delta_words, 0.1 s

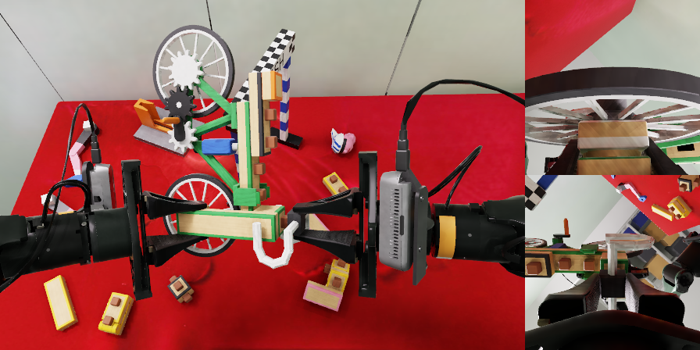R 36 399 179, -96 23 18, 2 65 -76, 25. L -99 419 192, 88 35 31, -1 -66 75, 31. Camera 693, -3 85 52, 100 4 0

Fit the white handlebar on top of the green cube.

R right 0 ccw 1 close 25 L right 1 near 2 tipaway 0 close 31
